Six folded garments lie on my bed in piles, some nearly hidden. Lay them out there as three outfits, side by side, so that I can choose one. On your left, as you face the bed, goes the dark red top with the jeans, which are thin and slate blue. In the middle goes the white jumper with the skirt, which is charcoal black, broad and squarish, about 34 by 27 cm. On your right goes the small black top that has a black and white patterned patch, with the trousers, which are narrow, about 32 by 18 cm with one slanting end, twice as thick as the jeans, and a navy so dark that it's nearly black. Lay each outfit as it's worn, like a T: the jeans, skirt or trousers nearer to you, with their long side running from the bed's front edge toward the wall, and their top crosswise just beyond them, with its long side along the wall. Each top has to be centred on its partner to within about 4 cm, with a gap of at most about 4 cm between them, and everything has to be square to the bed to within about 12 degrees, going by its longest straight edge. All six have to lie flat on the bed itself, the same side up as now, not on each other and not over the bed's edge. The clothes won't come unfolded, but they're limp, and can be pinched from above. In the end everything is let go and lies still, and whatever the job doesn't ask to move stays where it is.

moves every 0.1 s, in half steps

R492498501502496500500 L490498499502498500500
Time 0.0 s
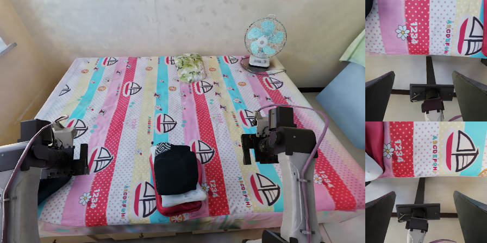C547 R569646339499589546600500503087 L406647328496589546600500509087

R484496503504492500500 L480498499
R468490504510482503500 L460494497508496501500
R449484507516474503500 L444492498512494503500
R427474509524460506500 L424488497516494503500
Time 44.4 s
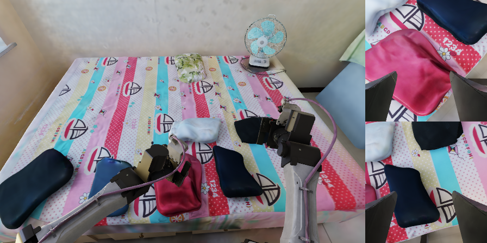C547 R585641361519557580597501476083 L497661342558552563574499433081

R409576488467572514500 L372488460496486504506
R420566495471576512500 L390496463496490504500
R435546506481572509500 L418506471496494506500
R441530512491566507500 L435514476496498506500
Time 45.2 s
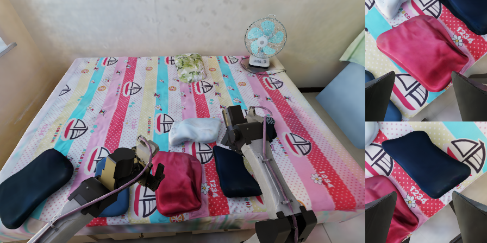C547 R561655358541577549577499437083 L476654336552551569580499440085

R501500510504514498500 L492532493496502506500
R501504508500508496500 L492532495496502506500
R502504506498506494500 L494522498496502504500
R500506506498504494500 L496508500
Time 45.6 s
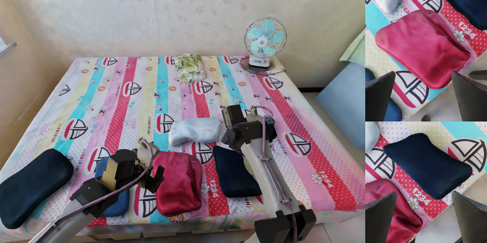C547 R562655359543576549575500434083 L476657335551554567580499440085

R500506506
R500504504
hold
hold
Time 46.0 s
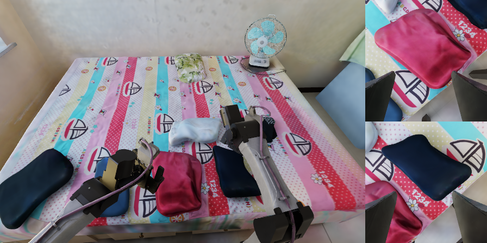C547 R562655359545575548574499433083 L476658335551554566579499439085

hold
hold
hold
L504508506
L507514512
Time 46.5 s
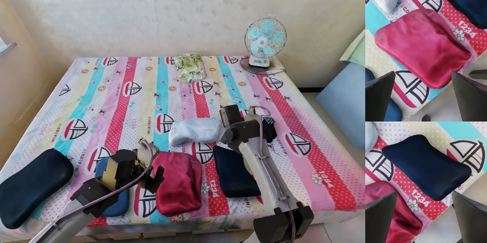C547 R562655359545575548574499433083 L476658335552554567579499439085

L514532527500500500495
L520550537500500502495
L529582552496502504489
L534598560496502504491
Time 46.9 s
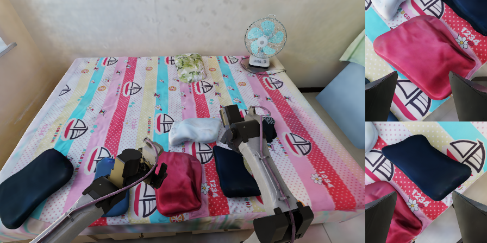C547 R562655359545575548574499433083 L480665343553550569579500439075

L539616573494502504485
L541628575494504504489
L534634562494504506490
L527638546494504506495
